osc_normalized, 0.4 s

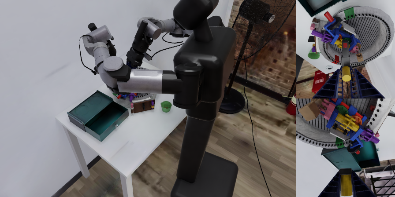R 407 -18 251, 27 29 -92, -83 55 -7, 19. L 429 17 279, -11 -36 -93, 84 -54 11, 31. Camera -151 858 1044, 31 -65 -70, -90 -44 1

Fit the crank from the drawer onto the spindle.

[-0.015, -0.353, 0.179, 0.170, -0.040, 0.160, 1.00, -0.108, -0.186, 0.113, -0.015, -0.267, 0.161, 0.41]
